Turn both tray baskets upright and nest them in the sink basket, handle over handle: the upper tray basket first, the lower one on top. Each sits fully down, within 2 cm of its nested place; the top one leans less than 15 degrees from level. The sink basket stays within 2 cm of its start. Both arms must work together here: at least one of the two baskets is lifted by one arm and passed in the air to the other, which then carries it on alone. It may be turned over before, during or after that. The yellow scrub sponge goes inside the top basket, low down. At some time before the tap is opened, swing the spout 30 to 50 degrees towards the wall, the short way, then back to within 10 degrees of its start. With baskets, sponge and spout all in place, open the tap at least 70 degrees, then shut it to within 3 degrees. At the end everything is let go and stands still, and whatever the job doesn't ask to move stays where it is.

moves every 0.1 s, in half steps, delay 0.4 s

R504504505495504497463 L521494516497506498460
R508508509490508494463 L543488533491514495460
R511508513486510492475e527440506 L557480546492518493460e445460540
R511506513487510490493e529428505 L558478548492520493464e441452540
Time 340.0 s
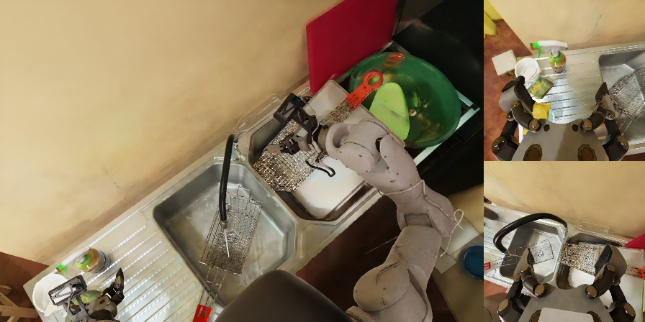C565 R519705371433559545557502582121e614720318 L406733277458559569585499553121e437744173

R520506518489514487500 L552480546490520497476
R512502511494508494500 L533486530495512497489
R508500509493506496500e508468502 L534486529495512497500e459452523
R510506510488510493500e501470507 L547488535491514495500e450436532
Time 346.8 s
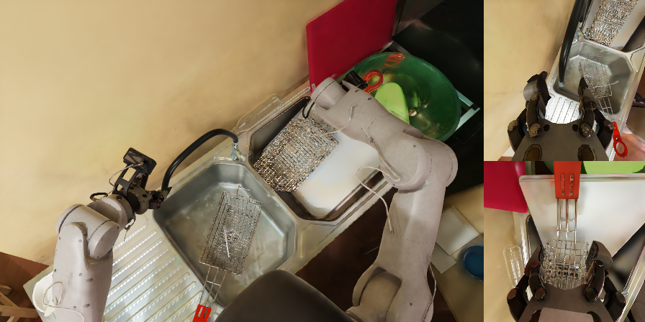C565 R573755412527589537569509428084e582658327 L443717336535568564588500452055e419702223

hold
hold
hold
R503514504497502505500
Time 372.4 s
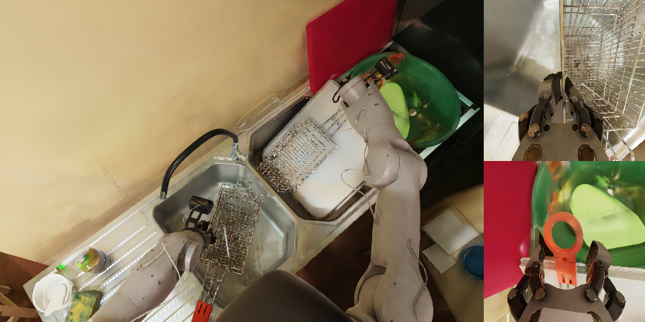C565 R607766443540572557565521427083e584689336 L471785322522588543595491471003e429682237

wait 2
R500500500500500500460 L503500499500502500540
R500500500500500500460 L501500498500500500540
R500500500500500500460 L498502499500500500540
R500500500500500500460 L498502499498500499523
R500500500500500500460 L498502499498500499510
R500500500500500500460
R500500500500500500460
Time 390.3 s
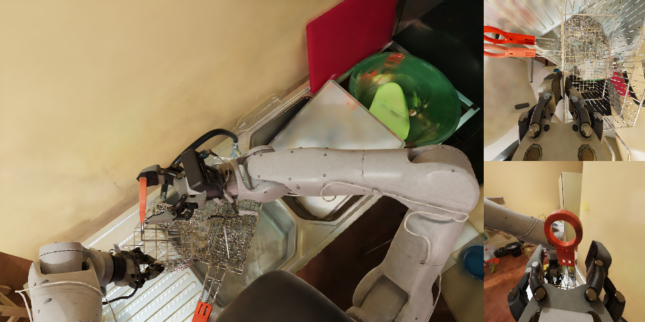C565 R452658308406483471470506595083e583640311 L445731287556581514480497598003e452636227

R543542538486512485500 L502492485517522503498
R537544539482514483500 L502490480521528503498
R533548539480516482500 L502490480523530504498
R532548541481518480500e542522498 L502490480523530504498
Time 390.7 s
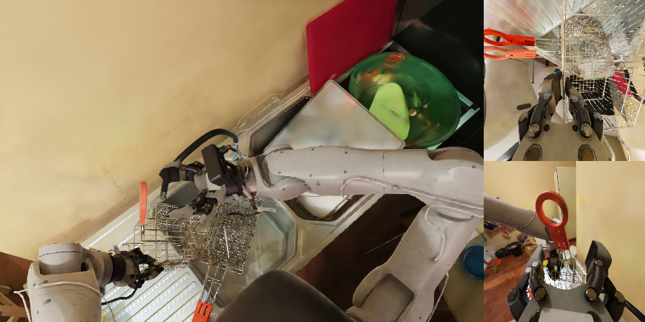C565 R460664313404487476475513596083e592643312 L445731286556581516485492598003e451636225

R530550540481516480500e539524499 L504490481523530504498e466496458
R531546538480516482500 L501490482521530503498e462498453
R530550540481516480500 L502488485524530502498
R530550537483516481500 L503490483524530502498
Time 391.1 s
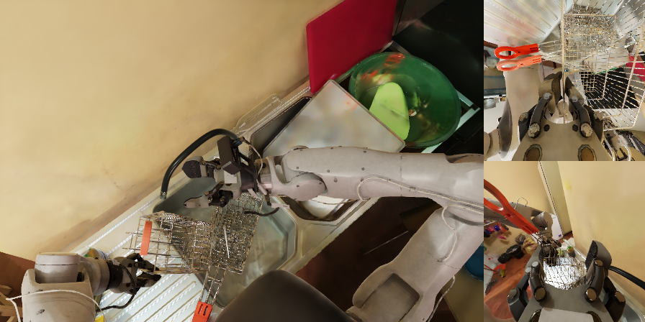C565 R467675321401500489489528595083e600645311 L445729283557580517507475597003e448634220

R530550540483516481500 L504490481523530504498
R530552537481516480500e522514498 L504490481523530504498
R530550540481516480500e520516502 L504490481523530504498e474504460
R530548537480516482500 L502492480523530504498e471506458
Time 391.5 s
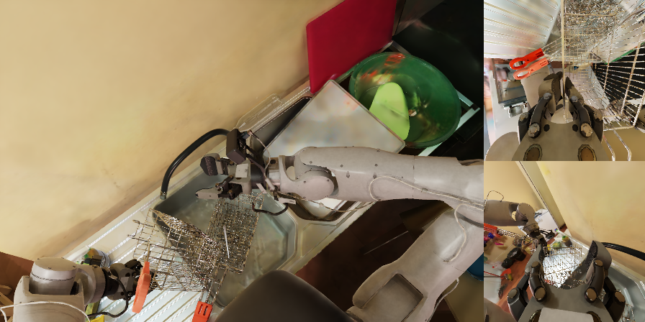C565 R473685329401513499505541591083e606648310 L444727279559579518528459587003e443634212

R529548542481518480500 L502490485524530502498
R529550542481516480500 L502490485523530504498
R529550542482514483500 L503490483523528504498
R531552543483514486500 L503490483523528504498
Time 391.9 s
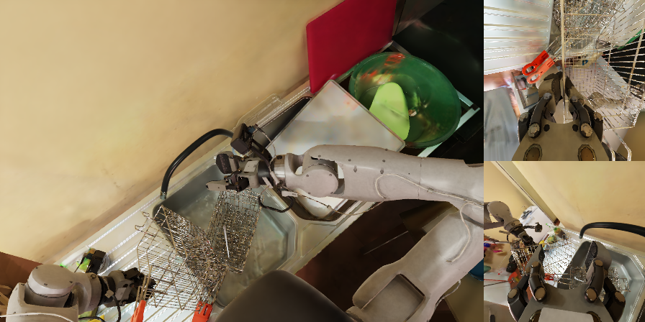C565 R479696337404528507521551583083e609649309 L444725275560578518547447570003e439633206

R521534528490510490500e507514508 L501494489513518501498e481508476
R524536527490508494500e512524511 L502496492512516502498e481510478
R529542530486506497500 L505496491519522504498
R525538528489506496500 L504496493515518502498
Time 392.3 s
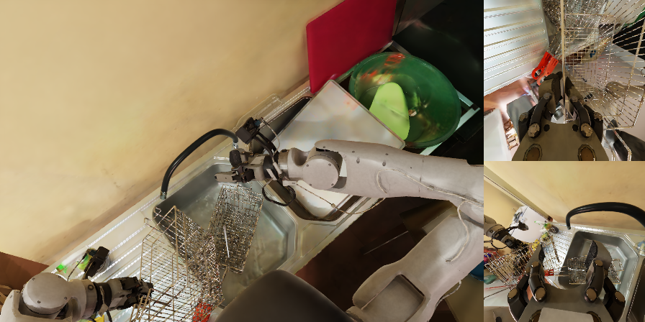C565 R485706344410541513536558573083e610650309 L444723272562576518562438549003e436634200

R525536528489506499500 L507496504514516503498
R532544532486506501500 L509496512518520508498
R531544531487506502500 L511498513515516506498
R532542529488506505500 L516498520514516508498
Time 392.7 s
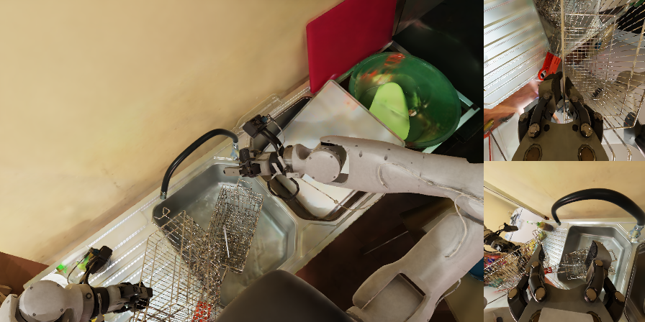C565 R490714350412546513542562567083e611654311 L444721270563576518568435534003e434635197

R537546532487504507500 L518500533517518510498
R535546531488504505500e521544512 L519500531516516509498e498504508
R534546533488504505500e521546512 L522504542516514512498e499504513
R539546533486504508500 L528502557520514514498
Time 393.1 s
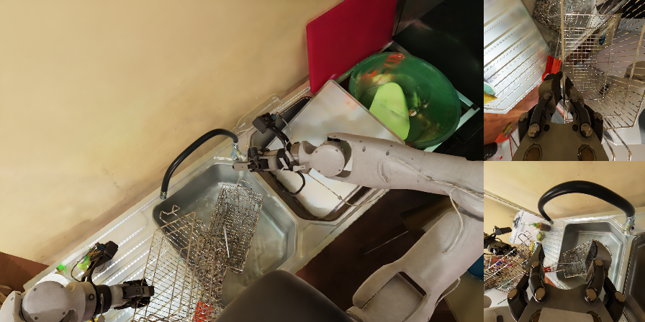C565 R496721355411545512542568560083e614659313 L446721272561577519575436518003e433635196

R537546532487506507500 L531502552516514512498
R537548532487506507500 L530504553515514513498
R539550533486504508500 L529506562519514515498
R537548532487504507500 L530504556515512513498e507504529
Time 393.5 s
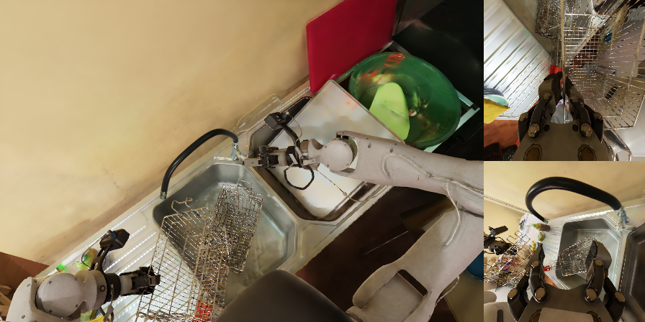C565 R503730361410541510540574553083e617666315 L450720281557579522581442501003e434635199

R537548532488504505500 L530504556515512513498e503506527
R538548535487504507500 L533502564520514514498
R534544533489506508500 L531502559518514513498
R537546532487506507500 L531508554515512513498
